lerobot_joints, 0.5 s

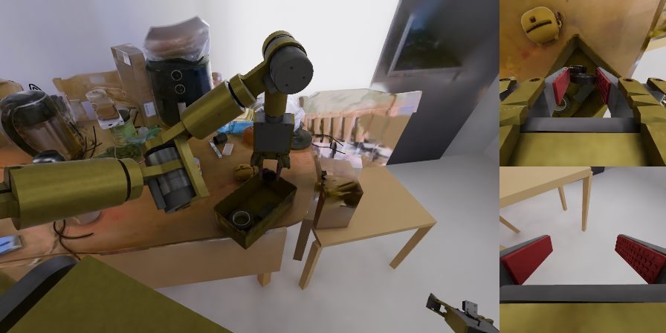R joints -102 91 -104 100 -21 -45 -159, 553 -435 -235, 72 -4 -69, -2 -100 4, 83. L joints -153 -105 135 -74 -33 123 -77, 530 173 106, 12 4 -99, 33 -94 0, 39. Torso joints 54. Base. Head 24 42. Camera 53 23 578, 68 30 -66, 41 -91 0
{"right_j1.pos": -101.9, "right_j2.pos": 90.6, "right_j3.pos": -104.3, "right_j4.pos": 99.9, "right_j5.pos": -20.7, "right_j6.pos": -44.9, "right_j7.pos": -158.7, "right_grip.pos": 100, "left_j1.pos": -152.8, "left_j2.pos": -105.4, "left_j3.pos": 135.4, "left_j4.pos": -73.7, "left_j5.pos": -33.0, "left_j6.pos": 122.7, "left_j7.pos": -76.9, "left_grip.pos": 48, "t1.pos": 54.0, "forward.pos": 0.0, "left.pos": 0.0, "turn_left.pos": 0.0, "pan.pos": 23.7, "tilt.pos": 41.9}

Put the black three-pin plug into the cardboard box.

{"right_j1.pos": -101.9, "right_j2.pos": 90.6, "right_j3.pos": -104.3, "right_j4.pos": 99.9, "right_j5.pos": -20.7, "right_j6.pos": -44.9, "right_j7.pos": -158.7, "right_grip.pos": 100, "left_j1.pos": -150.1, "left_j2.pos": -102.5, "left_j3.pos": 139.1, "left_j4.pos": -77.6, "left_j5.pos": -35.3, "left_j6.pos": 121.1, "left_j7.pos": -79.8, "left_grip.pos": 39, "t1.pos": 54.0, "forward.pos": 0.0, "left.pos": 0.0, "turn_left.pos": 0.0, "pan.pos": 23.6, "tilt.pos": 41.9}
